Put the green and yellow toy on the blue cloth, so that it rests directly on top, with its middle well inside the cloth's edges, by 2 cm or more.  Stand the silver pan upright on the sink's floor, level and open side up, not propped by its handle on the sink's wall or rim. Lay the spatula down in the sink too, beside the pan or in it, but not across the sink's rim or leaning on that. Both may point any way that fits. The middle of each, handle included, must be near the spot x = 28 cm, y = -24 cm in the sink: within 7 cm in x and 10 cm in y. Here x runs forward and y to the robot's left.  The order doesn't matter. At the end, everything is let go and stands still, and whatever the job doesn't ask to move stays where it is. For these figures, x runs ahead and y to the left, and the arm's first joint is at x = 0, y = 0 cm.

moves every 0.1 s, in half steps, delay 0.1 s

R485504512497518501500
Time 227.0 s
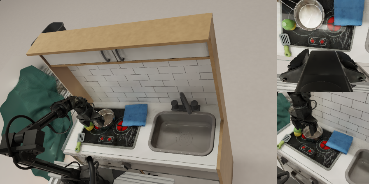C546 R397682387503599511402501517056

R473502529499536502500
R456510542497550503500
R446510553497560503500
R441512556494560504500
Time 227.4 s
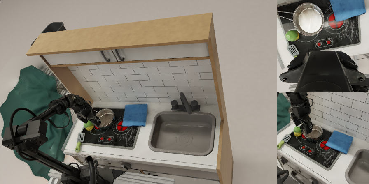C546 R391685392502600507414498551056

R441514554494560504500
R442518552492562504500
R440522551492562504500
R448534546495548502500
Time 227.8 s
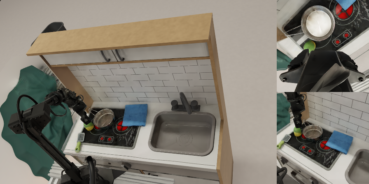C546 R380689402501600502448499586056

R455542538497536503500
R475540523499518502500
R491532514
R498512512
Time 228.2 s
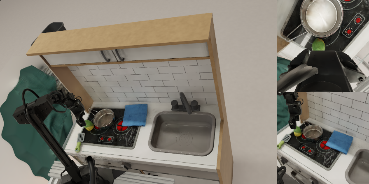C546 R373697406500600496467504594056

R499500510
R499494510
R499494510
R499494510
R499494508
R497496508
R498496506
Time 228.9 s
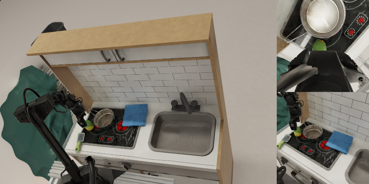C546 R373699406500600496467503595056

R501496504
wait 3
R500514500
R498528499
R499538496
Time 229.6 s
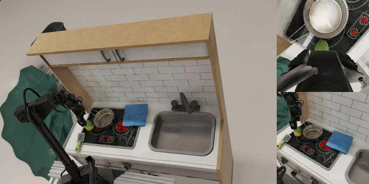C546 R372700408499600499468501595056

R501546490
R499540491
R500536487
R502530488
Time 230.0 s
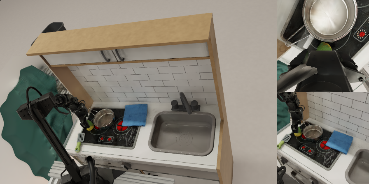C546 R372706409499600501468499595056

R502524488
R501514490496498501460
R503508491496500501460
R503506492496500499460
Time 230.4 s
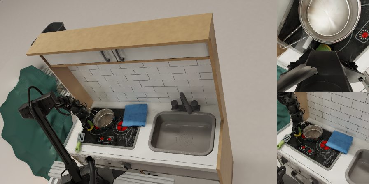C546 R372709408499600500468500595038

R501504492496500499467
R501504490496498499467
R503506492496498499467
R504486495
R503466499500500500490
R504442506
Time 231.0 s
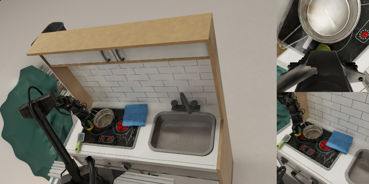C546 R372709408499600500468500595034

R506424508
R504436512504500499490
R504452514506500500490
R504472508
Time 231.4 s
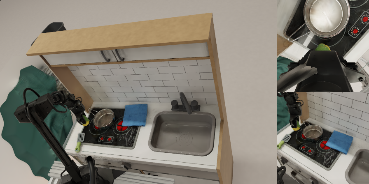C546 R372698408499600499468501595034

R502486505
R504492501
R504492501
R503492503
R503494503
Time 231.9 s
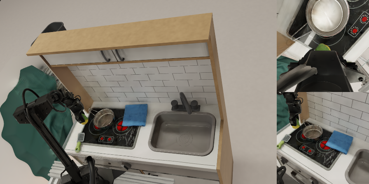C546 R372697408499600499468500595034

R501494503
R502496501
hold
hold
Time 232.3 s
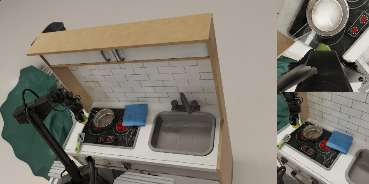C546 R372696408499600500468500595034

hold
R518500502
R537502502
R572504506
R602506505
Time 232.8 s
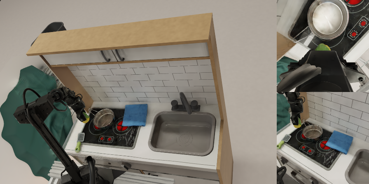C546 R375695409499600500465499594034

R621506506500508500490
R630510504500508500490
R625510505500508500490
R617510504500508500490
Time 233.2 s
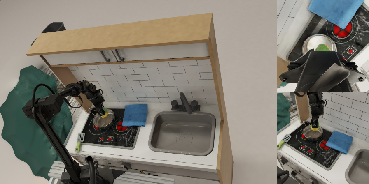C546 R398695411499600500465500594034

R602516505
R595518505
R580526502
R567532502
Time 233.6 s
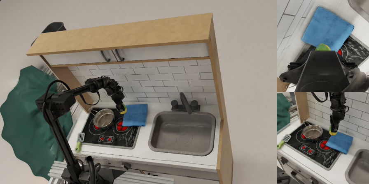C546 R418698412500600501466499594034

R540540501
R519544500
R508538501
R504530501
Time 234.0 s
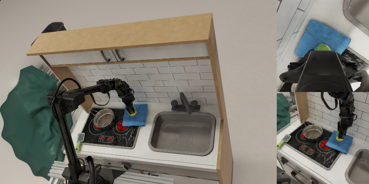C546 R424704412499600499467501594034

R504520501
R504514501
R504510501503502499524
R504508501503502499524
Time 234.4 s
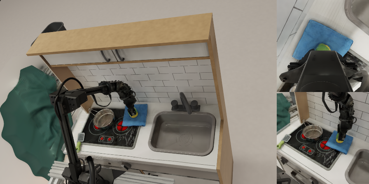C546 R424707412499600499467501594035

R502506501502502501519
R502506501
R503506499
R503504499
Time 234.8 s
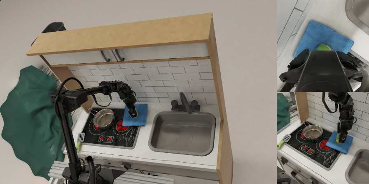C546 R425708412500600500467500594055

hold
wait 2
R498482499
R494462498
R463448483500484500500
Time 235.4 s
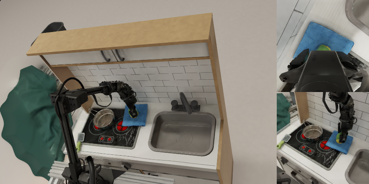C546 R425707413500600501467499595055

R434436471500470500500
R405460457497454501485
R376482455498438499485
R367496450498434499492
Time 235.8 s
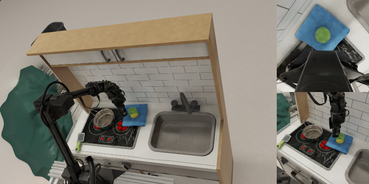C546 R414698406500600501448500585046

R370500453500432500500
R371504449498432499500
R371504449498432499500
R374504448500432500500
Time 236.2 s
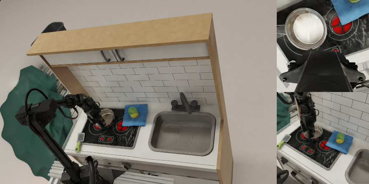C546 R389699397500600499416501554042

R377506451501432498500
R397510456501442498500
R412512461500450500500
R448520472499470497500
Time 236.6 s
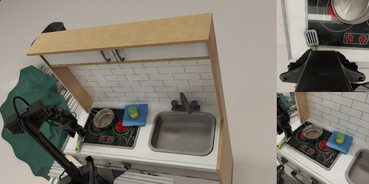C546 R367700389500600500402500517042

R474526485499488497500
R490516492
R496506492
R498502495
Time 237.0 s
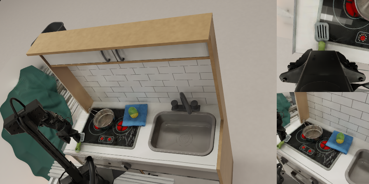C546 R362703387500600500400500508042

R498502495
R498500495
R498500495
R499502496
hold
